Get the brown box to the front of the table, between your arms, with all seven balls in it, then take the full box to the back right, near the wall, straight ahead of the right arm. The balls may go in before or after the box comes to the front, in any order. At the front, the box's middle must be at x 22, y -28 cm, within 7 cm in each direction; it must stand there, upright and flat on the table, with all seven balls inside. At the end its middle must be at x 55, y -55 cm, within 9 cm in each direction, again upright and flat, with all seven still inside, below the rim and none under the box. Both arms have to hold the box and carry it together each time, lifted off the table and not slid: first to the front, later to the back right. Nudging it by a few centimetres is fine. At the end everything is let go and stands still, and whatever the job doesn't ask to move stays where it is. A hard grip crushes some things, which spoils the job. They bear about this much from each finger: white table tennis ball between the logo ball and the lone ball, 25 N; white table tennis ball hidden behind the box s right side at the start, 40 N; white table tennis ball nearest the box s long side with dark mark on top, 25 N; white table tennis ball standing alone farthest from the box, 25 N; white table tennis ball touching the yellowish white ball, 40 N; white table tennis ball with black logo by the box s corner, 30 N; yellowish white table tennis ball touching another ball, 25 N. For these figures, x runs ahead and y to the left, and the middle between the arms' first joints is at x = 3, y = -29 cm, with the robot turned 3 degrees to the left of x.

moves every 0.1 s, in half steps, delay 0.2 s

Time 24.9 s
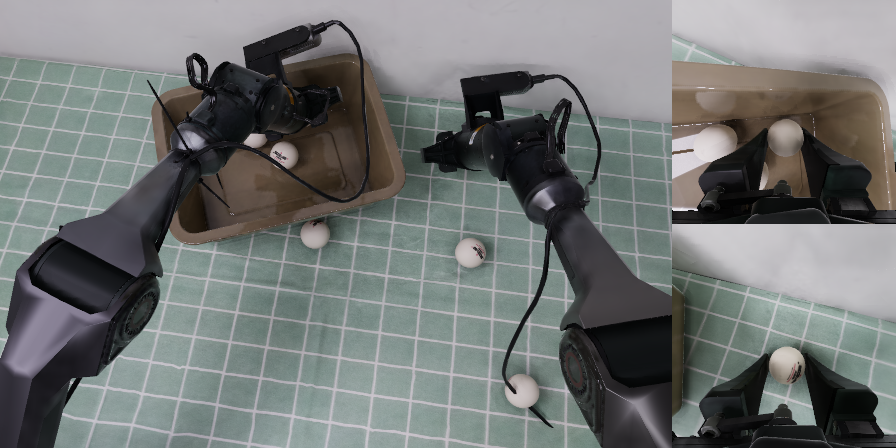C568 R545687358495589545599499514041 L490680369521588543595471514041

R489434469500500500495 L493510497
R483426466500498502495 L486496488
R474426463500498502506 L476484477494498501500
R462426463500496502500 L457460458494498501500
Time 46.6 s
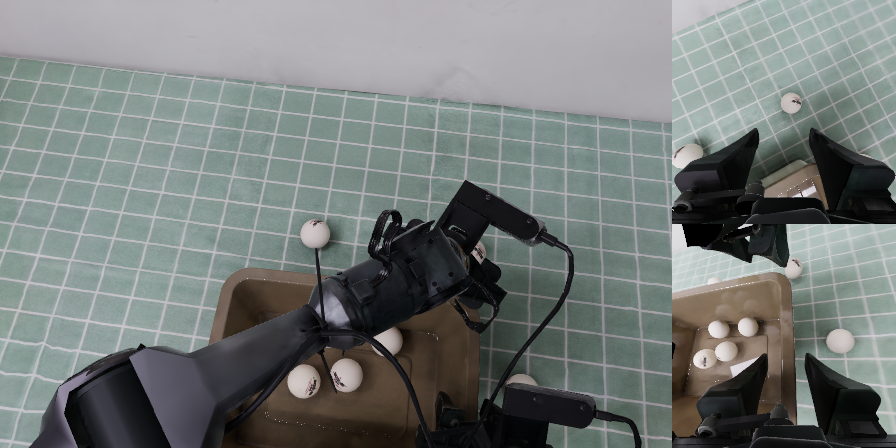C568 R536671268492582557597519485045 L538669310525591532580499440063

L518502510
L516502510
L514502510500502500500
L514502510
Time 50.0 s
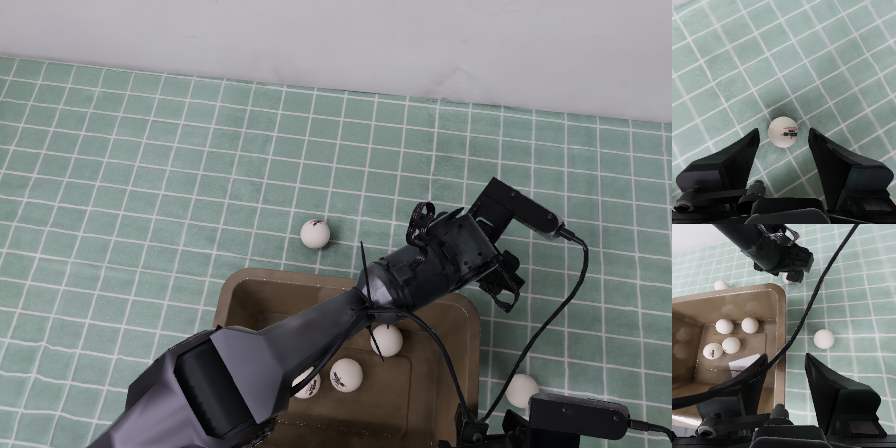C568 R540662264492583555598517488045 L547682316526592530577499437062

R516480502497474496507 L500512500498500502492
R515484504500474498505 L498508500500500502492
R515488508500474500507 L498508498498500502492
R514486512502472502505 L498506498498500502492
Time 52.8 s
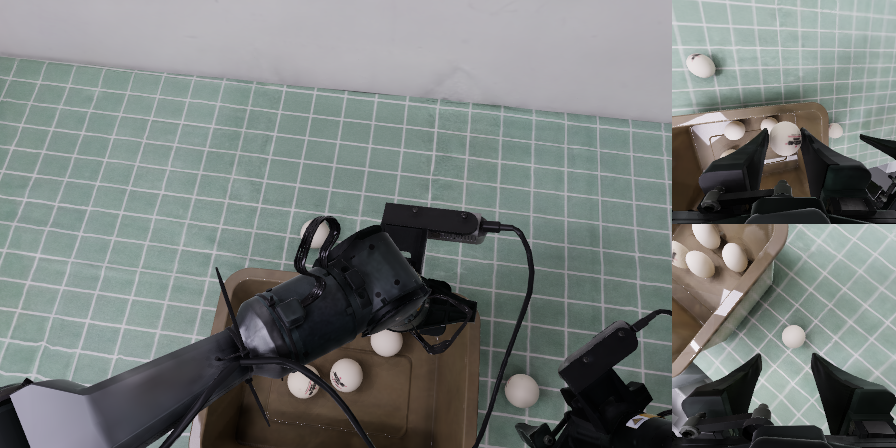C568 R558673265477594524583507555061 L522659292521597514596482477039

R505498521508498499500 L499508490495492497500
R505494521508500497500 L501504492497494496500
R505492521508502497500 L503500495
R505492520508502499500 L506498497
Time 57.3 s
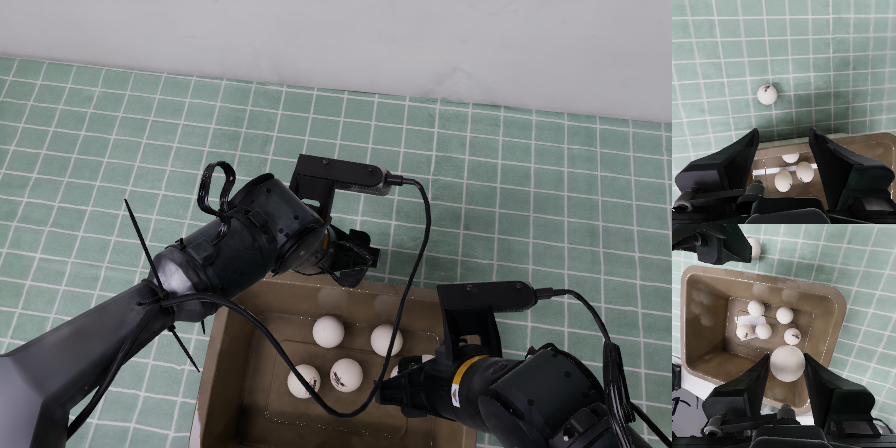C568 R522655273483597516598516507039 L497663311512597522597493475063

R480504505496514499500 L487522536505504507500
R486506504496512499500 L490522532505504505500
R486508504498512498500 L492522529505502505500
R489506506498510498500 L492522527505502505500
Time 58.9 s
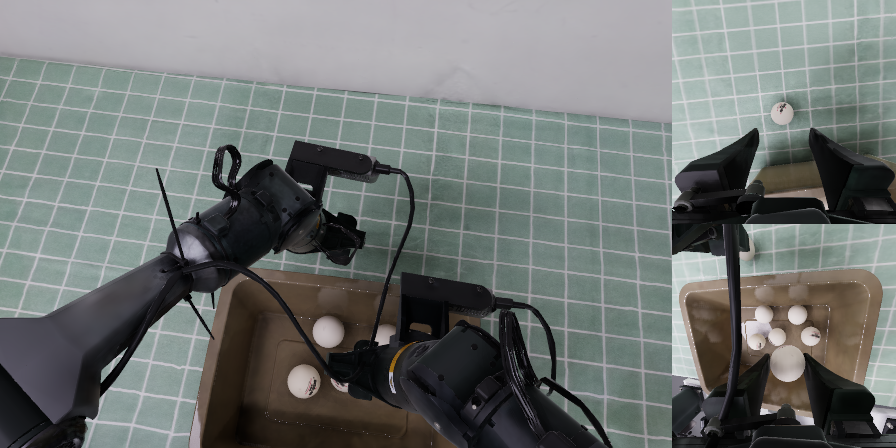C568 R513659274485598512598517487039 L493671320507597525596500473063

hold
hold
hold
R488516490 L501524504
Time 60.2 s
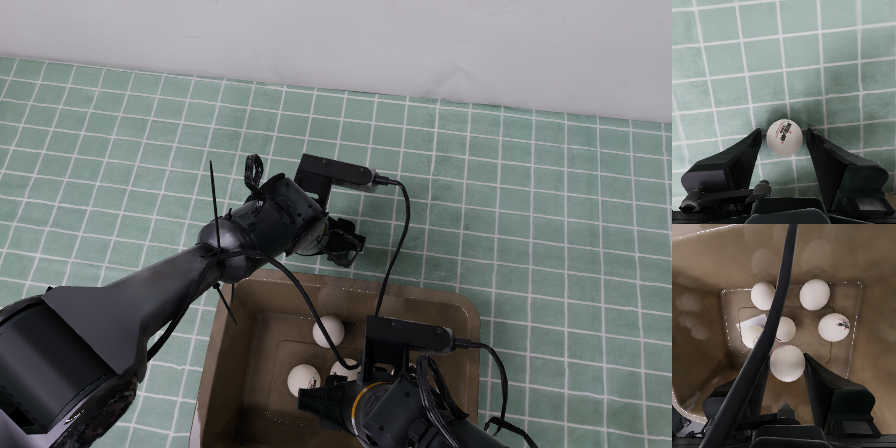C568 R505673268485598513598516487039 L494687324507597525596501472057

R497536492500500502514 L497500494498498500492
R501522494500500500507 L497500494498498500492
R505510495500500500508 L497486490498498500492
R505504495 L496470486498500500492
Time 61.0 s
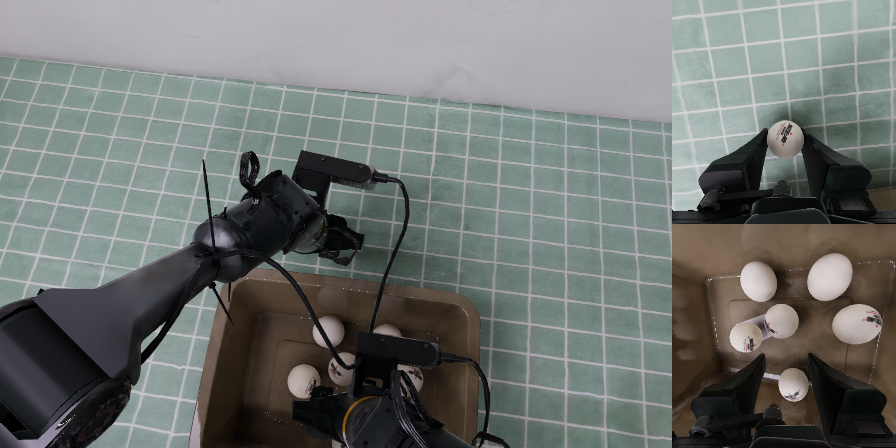C568 R503682266484598515598518488051 L493684324507597525596501472039

R582410464507504495505 L502408447493498497500
R591408460520508495505 L508408442493496493500
R594424462525510494509 L513414437488494490500
R592436466527510494507 L518422431486492486500
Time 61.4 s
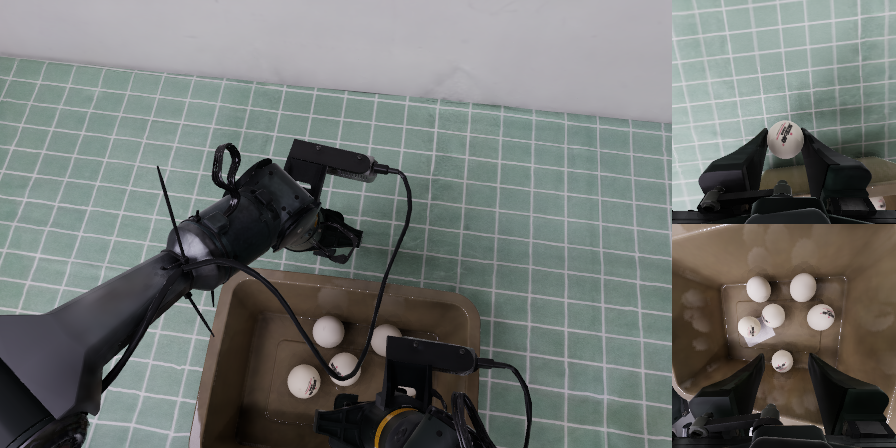C568 R511668263484597519598519488054 L493670320507597525596501472039

R588456469525508492505 L522442428486492486500
R588470469525508492500 L526460428486494486500
R591486471525508492500 L530476427486494486500
R589496473523508495500 L527488423484494488500
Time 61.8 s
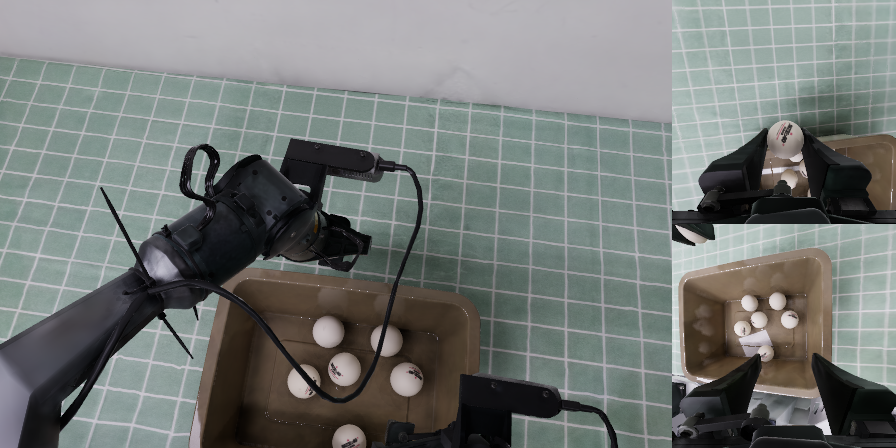C568 R523658259485593533597520487063 L495660313511597522597494475039

R566500482516508496500 L518494441487494492500
R559504485513506494500 L515500447489496492500
R555506486513506494500 L513502454491496493500
R557508486513506494500 L514502456491496493500
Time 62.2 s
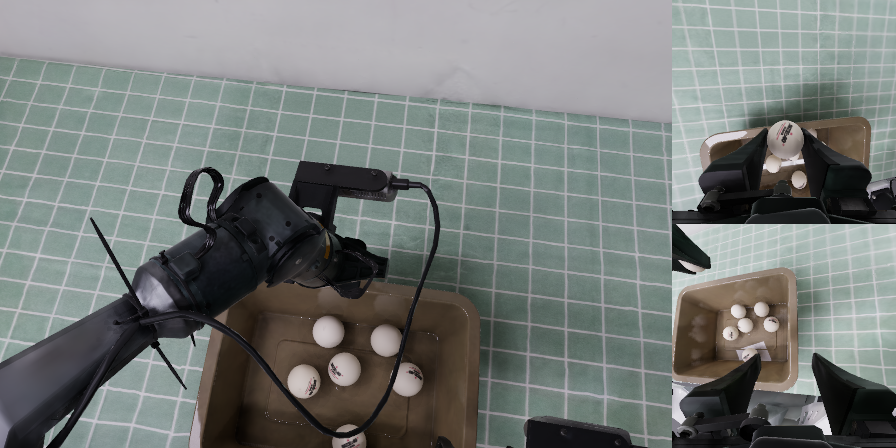C568 R536655255488588546597520486063 L500657303517597517596487477039

R551508491509506495500 L515500463493496493500
R544510494507506495500 L513502468495496491500
R538512496507504495500 L512504472495496493500
R534512499505504495500 L510504474495496493500
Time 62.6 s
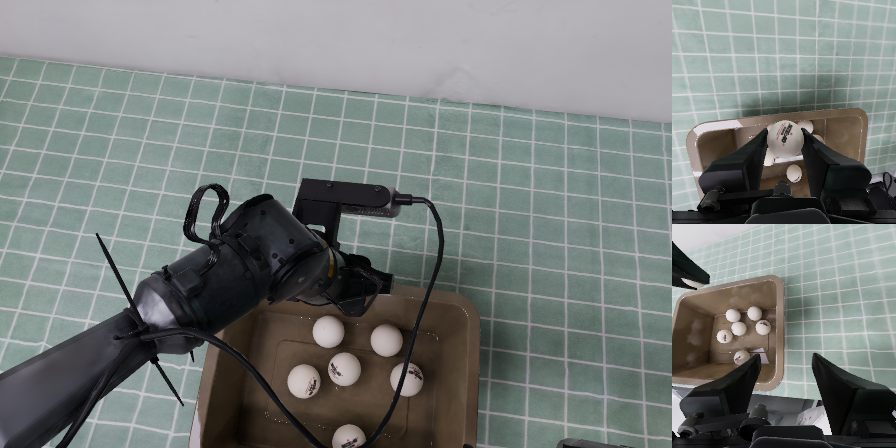C568 R542655253489584552597521486063 L502658299519597515597484479039

R532512499505504495500 L511502476495498493500
R530512500505502495500 L509504476495498493500
R530514500505502495500 L509504476495498493500
R528512500503502495500 L509502476495498495500
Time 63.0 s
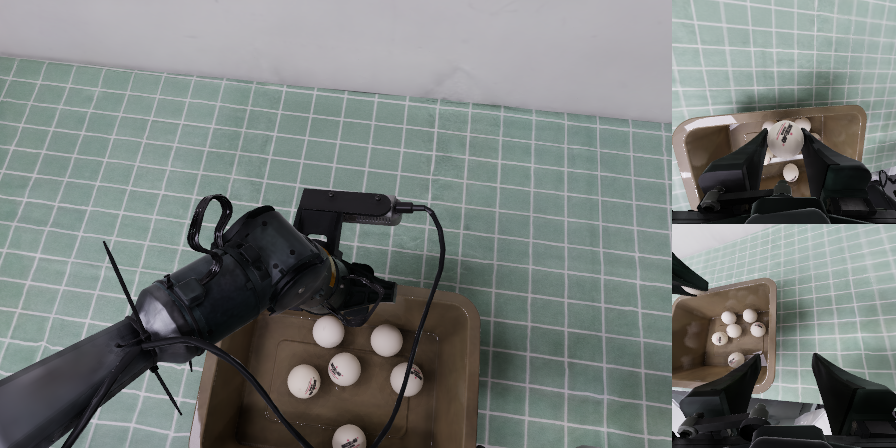C568 R545656253490583555597521486063 L503660297521597514596482480039

R522510499 L507498479495498495500
R516506500 L506496483495498497500
R514504500 L504496485
R514504500 L504496485
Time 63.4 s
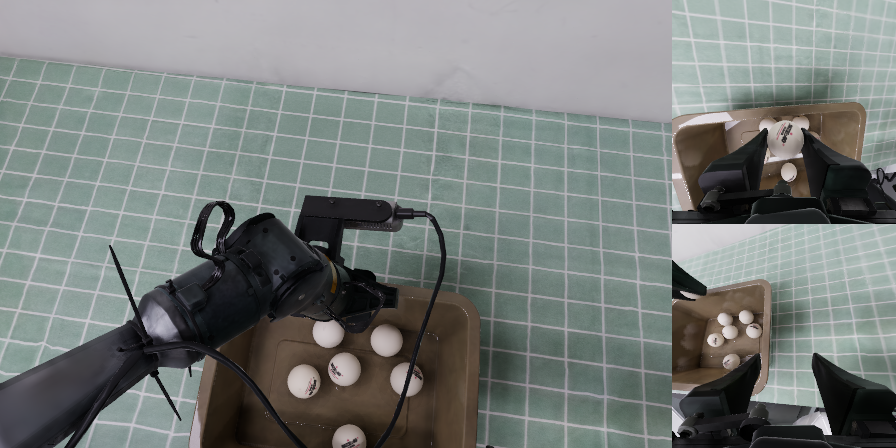C568 R547657253490582557597521486063 L503661296522597513596481481039

R514506498 L502496486
R514506498 L504496485
R510504499 L502496488
R506502499 L501496492
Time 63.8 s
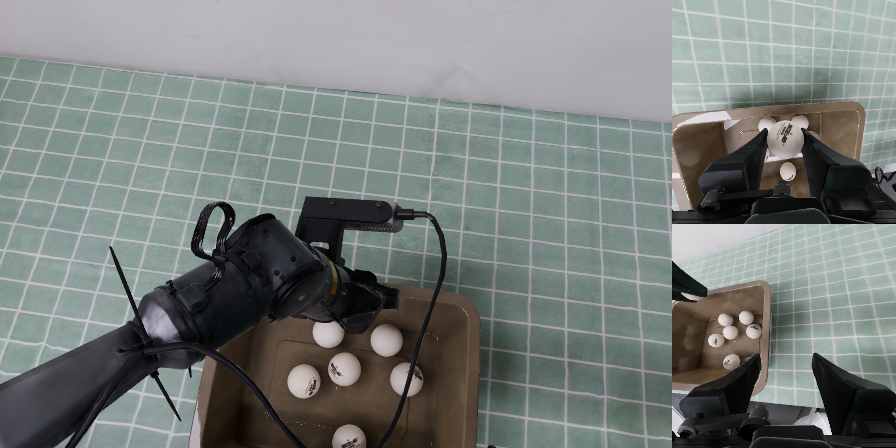C568 R548657253490581557597521486063 L504661295522597512596480481039

R504500499 L499498494
R504500499 L497500496
hold
hold
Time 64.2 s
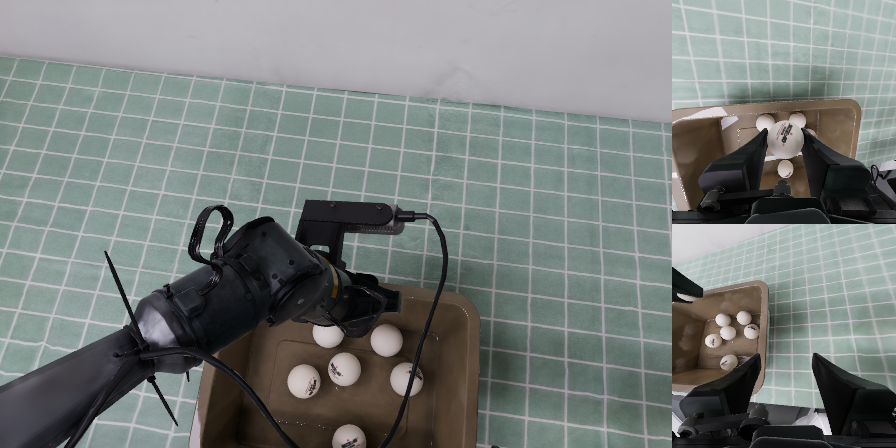C568 R549658253491581557597520486063 L504660294524596512596479482039

hold
hold
R500500502 L509510478
R499500504 L518520457
R499498506 L526530442
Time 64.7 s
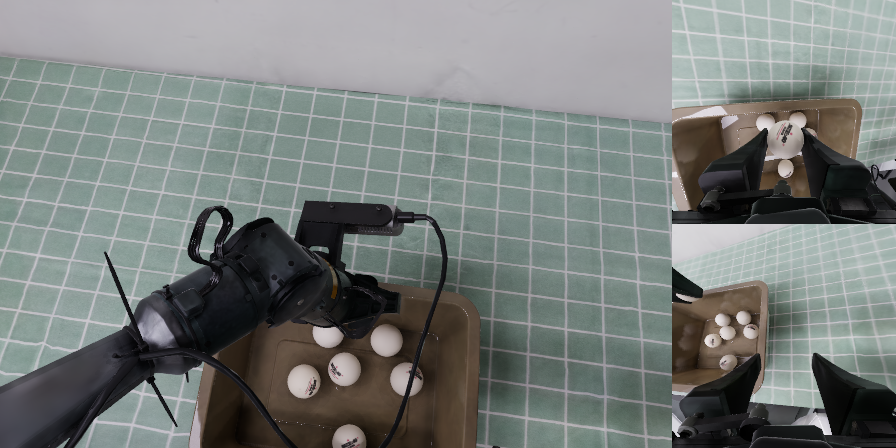C568 R549658253491581557597520486063 L504660293523597511596479482039

R497498507 L532534441
R495498507 L531538447506498499500
R491498507 L531542451506498497500
R489498506 L528550454506498497500
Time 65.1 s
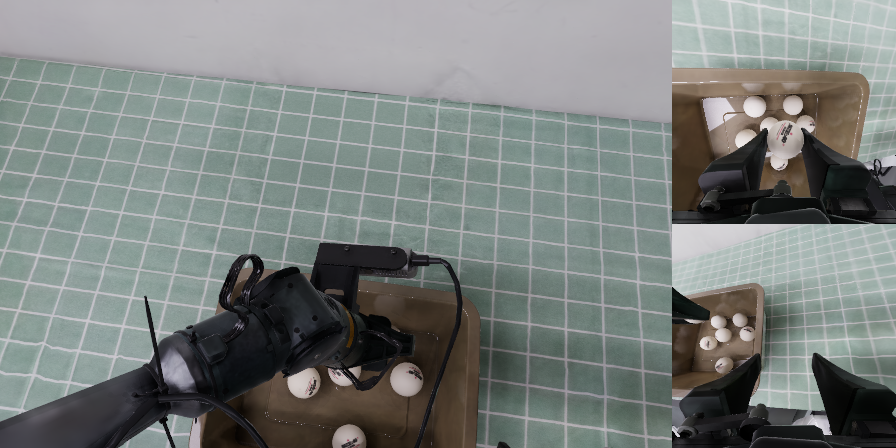C568 R551658254494581558597518485063 L508665282523597509596479483039

R487496506 L528556456
R487496506 L524566460
R487496508 L523572462
R485496508 L518568473
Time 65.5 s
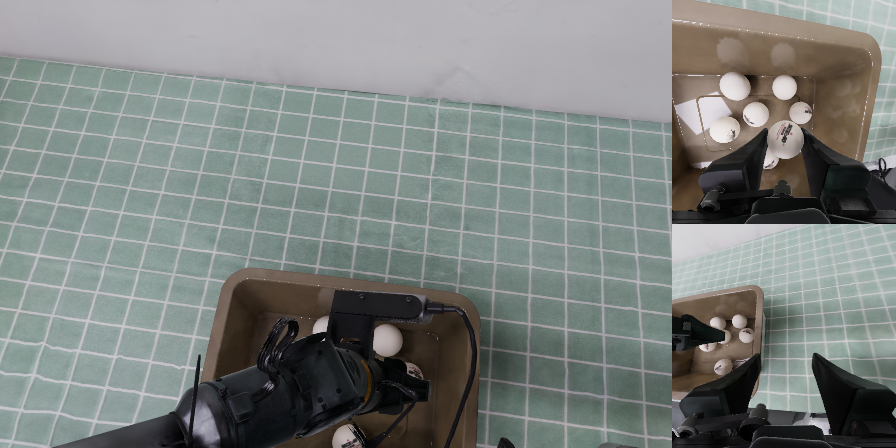C568 R551657255494581558597518485063 L512672273524596511596478484039

R483496509 L515562480
R477496507 L511542490504502501514
R475496508 L506528499502502502508
R473496508 L505514503502502502508
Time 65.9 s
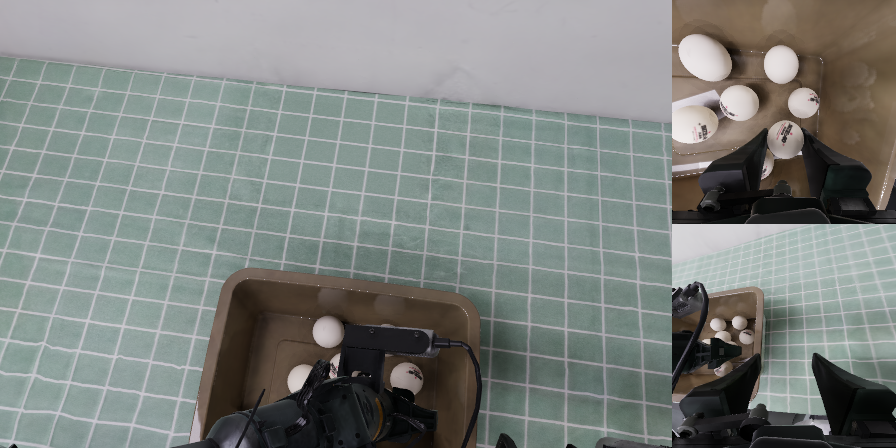C568 R551657255494581558597518485063 L514681268524597512596478484039

R471496510 L503510506
R471494510 L493494505
R469494511 L482478505
R471494510 L464456503
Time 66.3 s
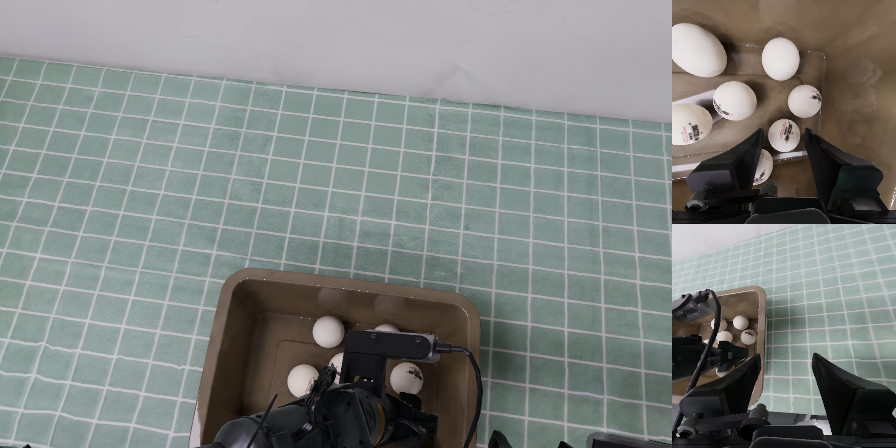C568 R549658256494582557597518485063 L515683267523597512596479484051

R473494510 L450438501
R475494510 L450444501
R475494510 L444448502507500503500
R475496508 L437448501512498502500
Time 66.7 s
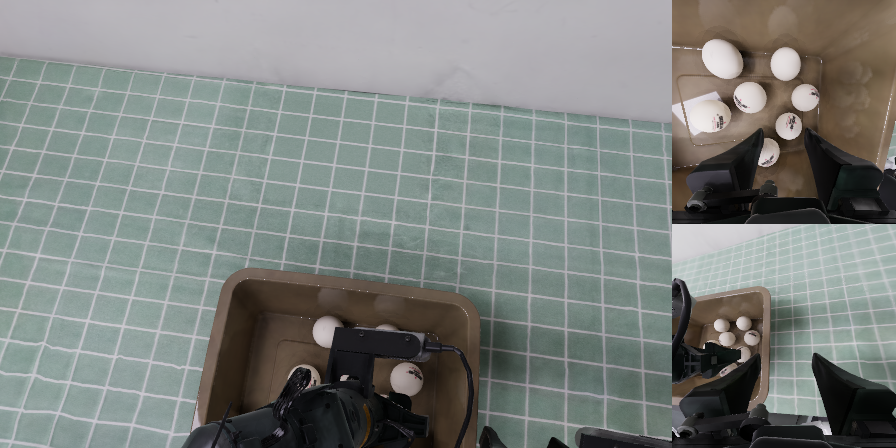C568 R547657257494582557597518485063 L511675267524596513596478483051

R475496508 L436450501514496502500
R475496510 L432454506518494501508
R475496510 L428458506521494503508
R475498512 L422464507521494503509
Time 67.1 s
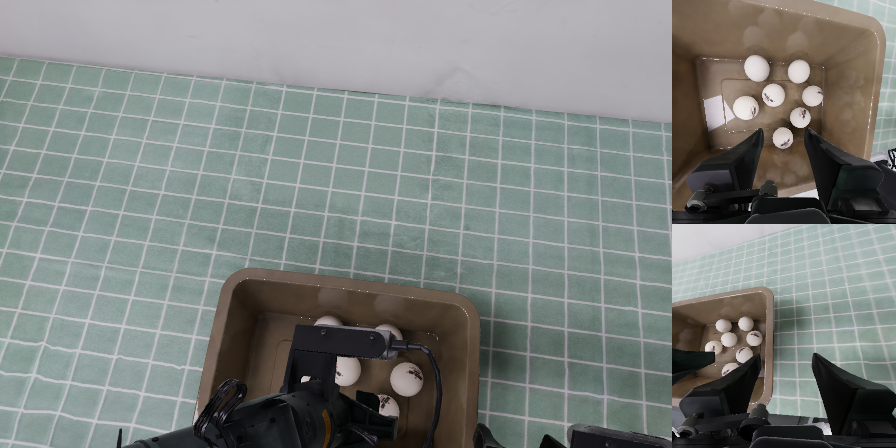C568 R546657258494582557597518485063 L503667267525595517596478483051

R475500512 L421468510523494503505
R475502512 L419476512523494503500
R475502512 L417484512523494503500
R475502512 L415490514523494503500
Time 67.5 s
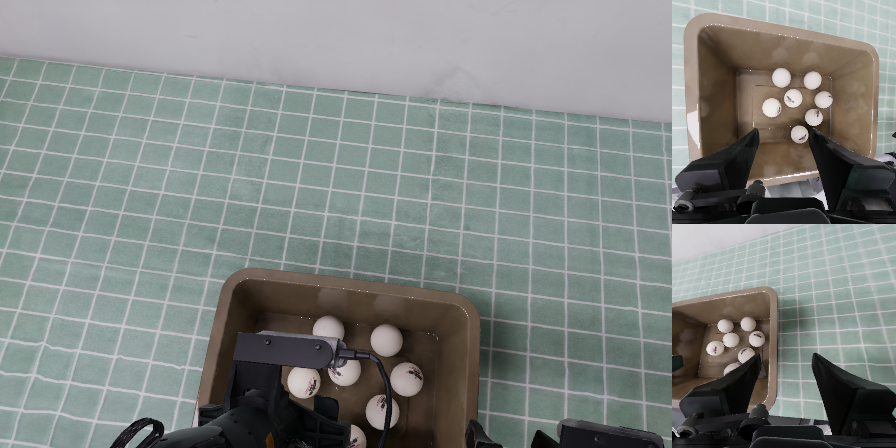C568 R544658259494582557597518485063 L490660267524592530597480484063

R475500512 L417494514523494503500
R479498511 L443496512516496502500
R481498511 L449498511514496502500
R483500511 L453498511514496502500
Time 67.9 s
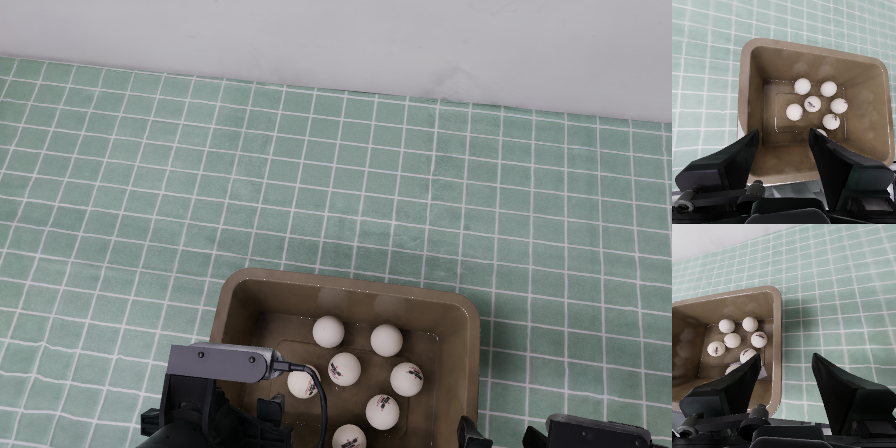C568 R542659260494582557597518486063 L477658269523588541597481485063

R483500509 L451498511514496502500
R483500509 L461498512512496502500
R483498509 L468502513510498503500
R483498507 L474504514508498503500
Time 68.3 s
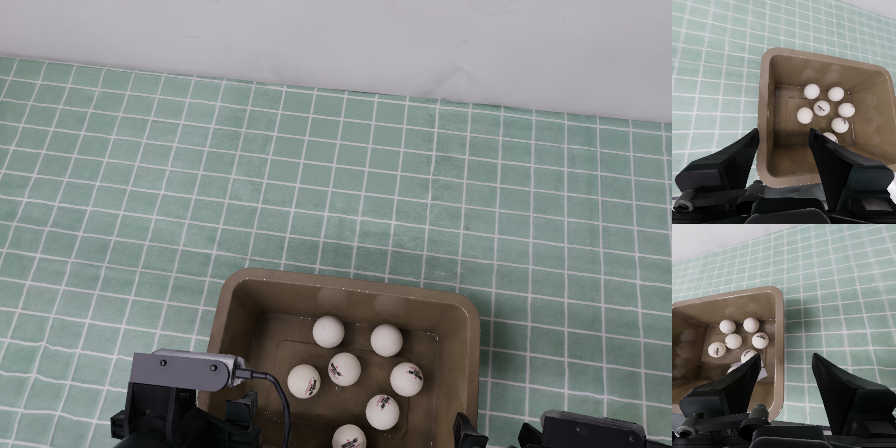C568 R541659261493582557597518486063 L470658270524585547597481485063

R485498506 L476506514507498503500
R485498506 L478506513507498503500
R485500506 L480504513506498501500
R485500506 L482504513506500501500
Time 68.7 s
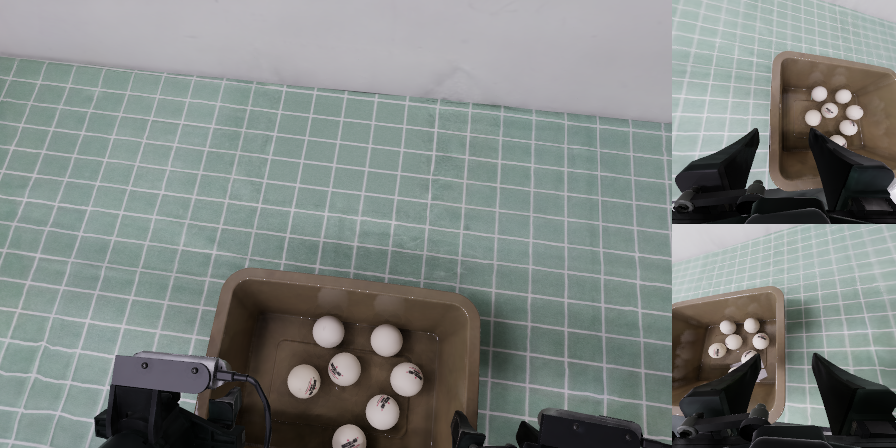C568 R541659261494582557597518485063 L466659271522584550597483486063

R487500506 L486502512506500499500
R491498505 L493500509
R491498505 L497498508
R493498505 L501496506
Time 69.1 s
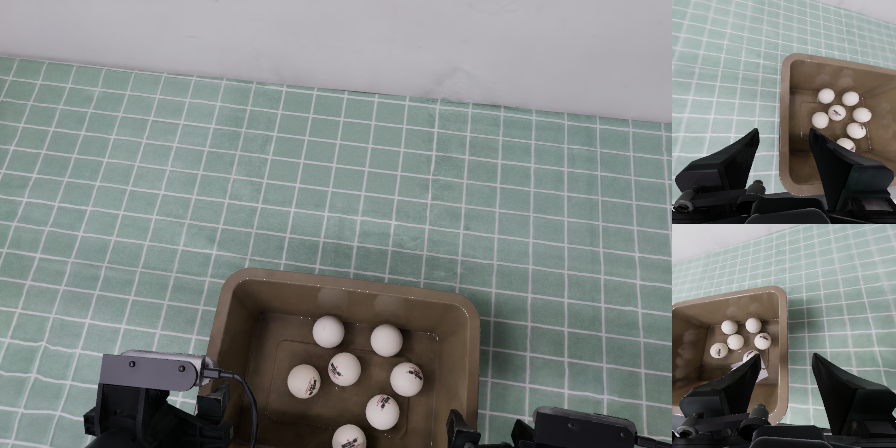C568 R539659262493582557597518486063 L463660272521583551598483486063

R492498503 L501496506
R494498503 L501498504
R496500501 L499498504
L499498504
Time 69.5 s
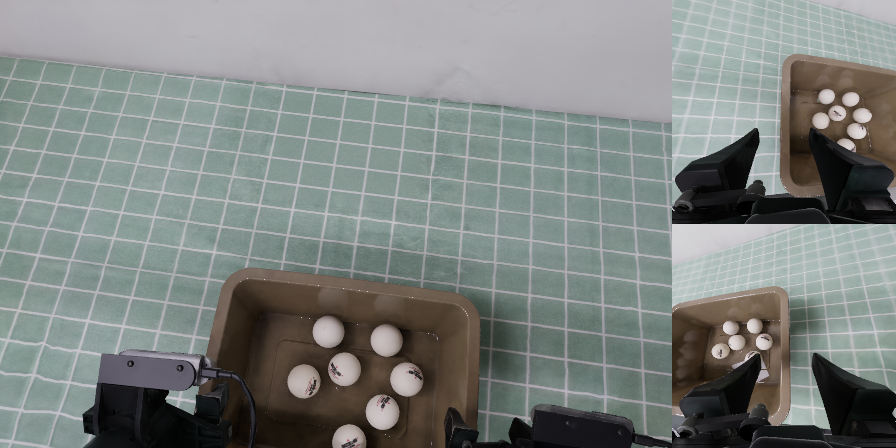C568 R539659262492582557597519486063 L463660272522583552598483486063

hold
hold
hold
hold
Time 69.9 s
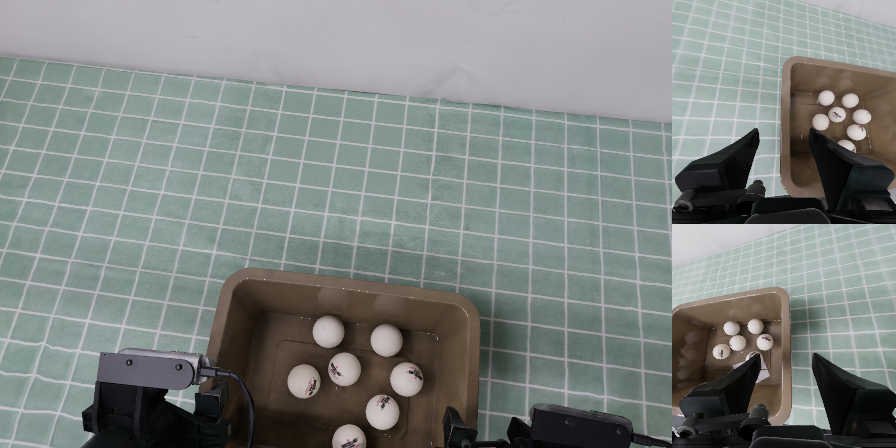C568 R538659262492582557597520485063 L463659273522582552598483486063

R497520510 L508518513
R495540521 L514536526
R494554529 L519550534
R496560531 L521560535500502502500
R500552526500502500491 L518552530500502502491
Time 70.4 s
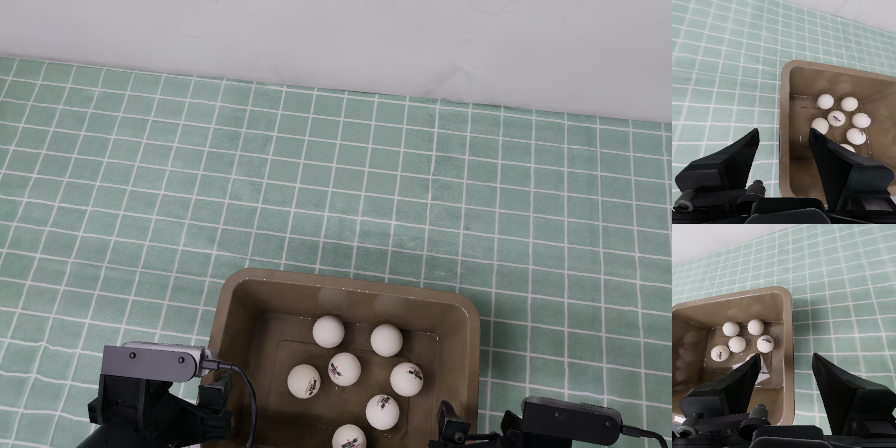C568 R537661264492581558597520486063 L464660275523581554597482486063

R499542522500502502491 L516544524498500502491
R502528512500502500470 L510528515498500500471
R505518503500500500475 L503520506498498500475
R508510499498500498466 L500510502498498502467
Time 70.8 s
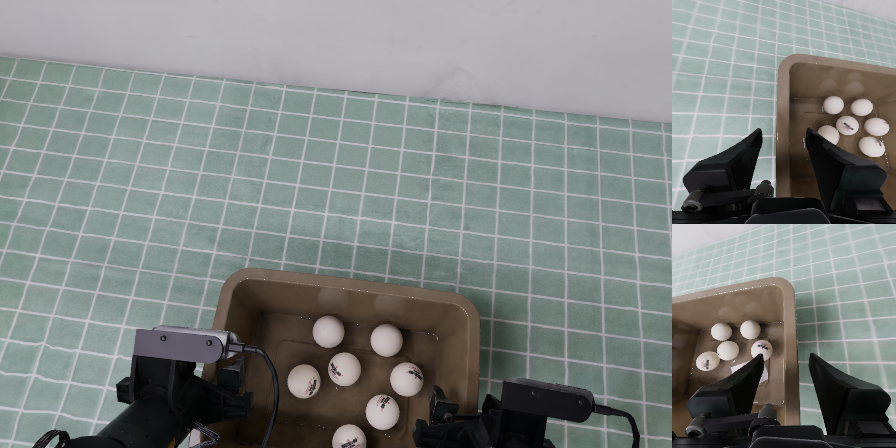C568 R536670269492582557597520486056 L467669280523581554597483484055

R510504497498502498478 L496508501498498502478
R508502497498500498489 L498504498498500502489
R505498495500500498495 L502502498498500500495
R501488496498498498495 L504492497498500502495
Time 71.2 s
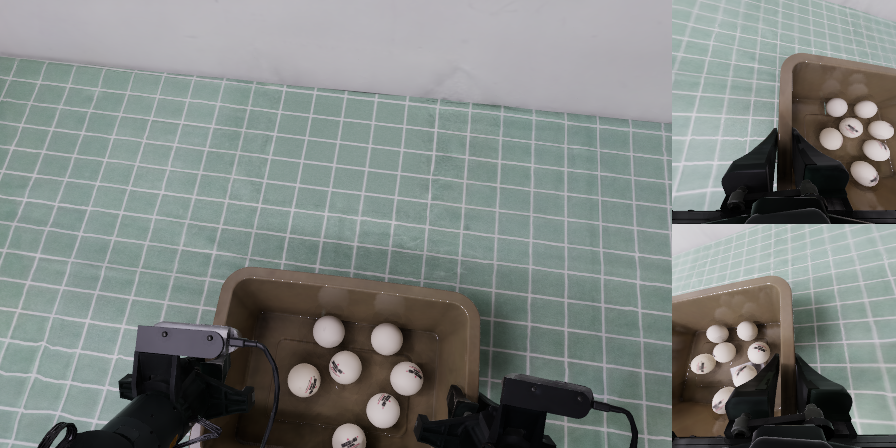C568 R537672270492582557597520485015 L467670281522581554598483486015

R501478496500498498495 L504482497498500502495
R504456497500498498504 L502460498498502502504
R502438500 L504438501
R504448501 L504450501
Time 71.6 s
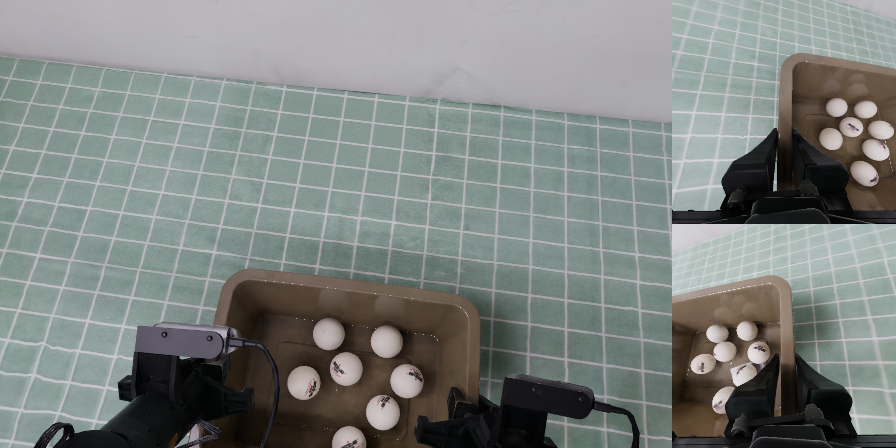C568 R537671269492583556597520484015 L467669281522582553598483486015

R504468499 L506470501
R504486499 L504488499
R504488501 L504492501
R504488501 L504492501
